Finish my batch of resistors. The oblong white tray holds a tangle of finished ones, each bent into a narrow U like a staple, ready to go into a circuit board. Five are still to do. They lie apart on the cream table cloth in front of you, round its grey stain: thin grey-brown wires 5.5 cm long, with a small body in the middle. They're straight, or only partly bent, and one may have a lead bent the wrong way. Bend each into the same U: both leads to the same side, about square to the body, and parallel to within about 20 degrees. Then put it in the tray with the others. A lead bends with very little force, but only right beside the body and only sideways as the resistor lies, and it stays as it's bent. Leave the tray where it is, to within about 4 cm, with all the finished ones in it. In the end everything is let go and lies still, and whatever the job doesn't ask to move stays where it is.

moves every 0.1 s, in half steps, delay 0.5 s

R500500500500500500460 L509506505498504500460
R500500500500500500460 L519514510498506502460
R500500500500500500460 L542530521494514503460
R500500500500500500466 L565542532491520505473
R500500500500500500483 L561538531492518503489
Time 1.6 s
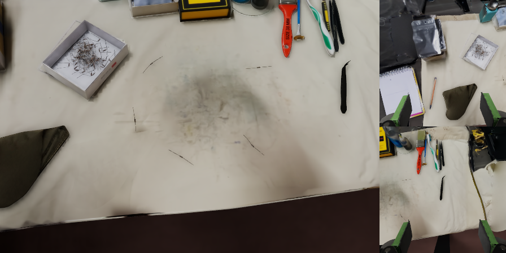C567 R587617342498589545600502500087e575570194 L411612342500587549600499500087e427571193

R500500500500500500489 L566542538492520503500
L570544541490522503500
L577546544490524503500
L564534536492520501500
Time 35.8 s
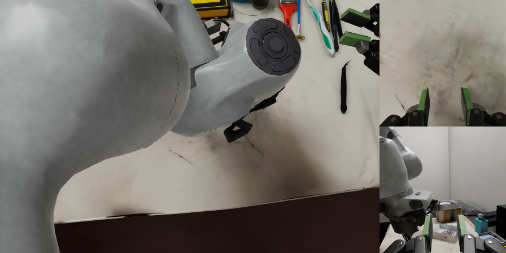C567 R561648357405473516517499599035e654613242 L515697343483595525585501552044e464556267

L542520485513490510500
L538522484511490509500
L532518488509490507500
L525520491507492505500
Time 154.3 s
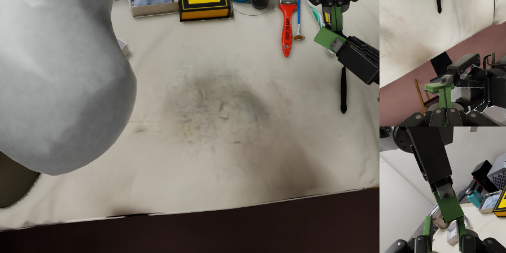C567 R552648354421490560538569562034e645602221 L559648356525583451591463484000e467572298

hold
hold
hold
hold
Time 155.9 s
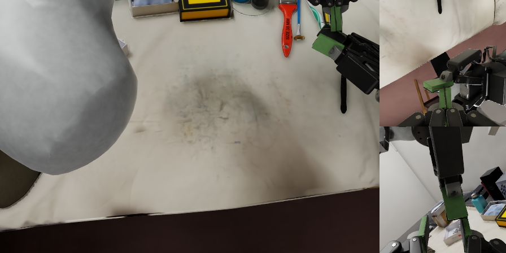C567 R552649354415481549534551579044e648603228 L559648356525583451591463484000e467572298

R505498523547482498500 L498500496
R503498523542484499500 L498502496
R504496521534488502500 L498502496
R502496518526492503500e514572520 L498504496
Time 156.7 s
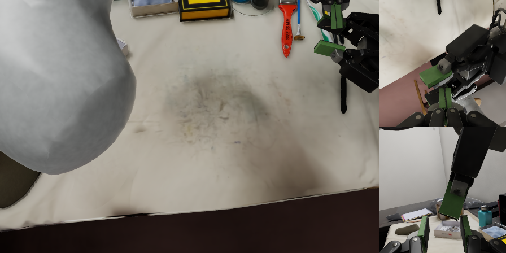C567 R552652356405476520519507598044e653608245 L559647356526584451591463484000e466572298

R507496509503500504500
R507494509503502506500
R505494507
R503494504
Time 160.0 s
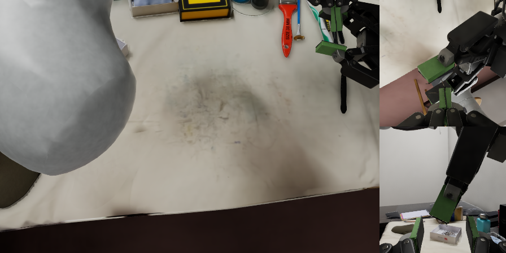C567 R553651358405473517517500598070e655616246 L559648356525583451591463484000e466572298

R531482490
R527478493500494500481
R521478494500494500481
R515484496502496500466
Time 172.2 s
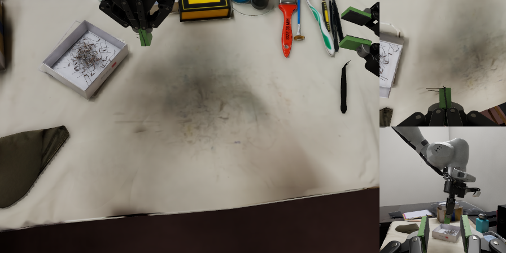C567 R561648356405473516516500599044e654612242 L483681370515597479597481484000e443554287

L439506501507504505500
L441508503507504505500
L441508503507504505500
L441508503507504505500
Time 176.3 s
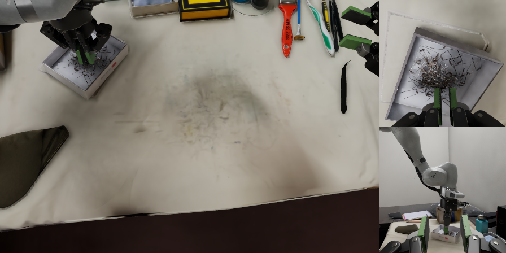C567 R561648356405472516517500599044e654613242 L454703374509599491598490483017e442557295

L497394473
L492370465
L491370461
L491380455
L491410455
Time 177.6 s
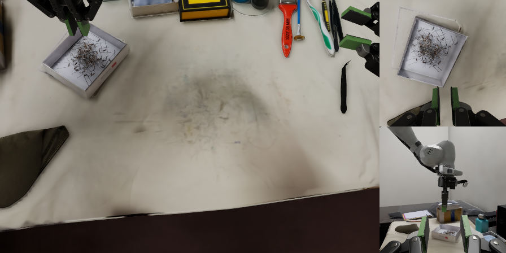C567 R561648356405473516517500599044e654613242 L456676372512599492598487482017e431548278

L497492492
L498496496
hold
hold
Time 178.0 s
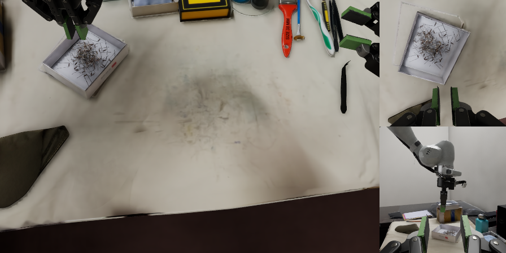C567 R561648356405473516517500599044e654613242 L455676370509599491598489483017e430547277

L500502504
L500502504
L500502504
L500502504
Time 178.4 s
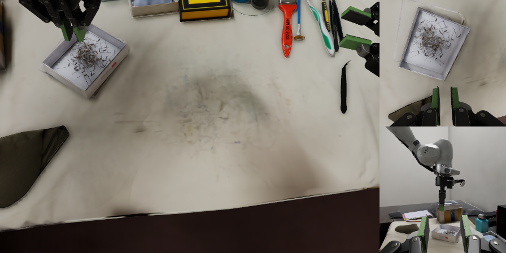C567 R561648356405473516517500599044e654613242 L455675369509599491598489483017e429547275

L500502504
L500502504
L500502504
L500502504
L500502504
L500502504
L500502504
L500502504
L500502504
L500502504
L500502504
L500502504
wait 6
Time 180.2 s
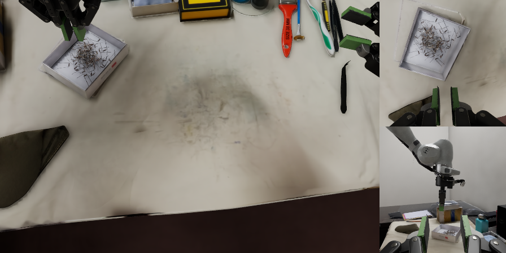C567 R561648356405473516517500599044e654613242 L454675369509599491598490483017e429547275

hold
hold
hold
hold
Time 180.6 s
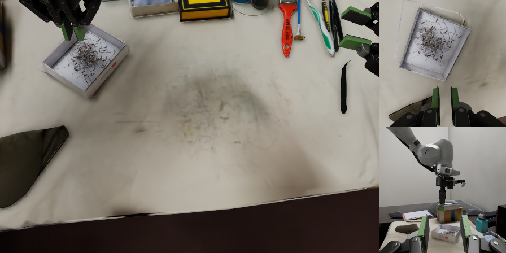C567 R561648356405473516517500599044e654613242 L454675369509599491598490483017e430547276

done
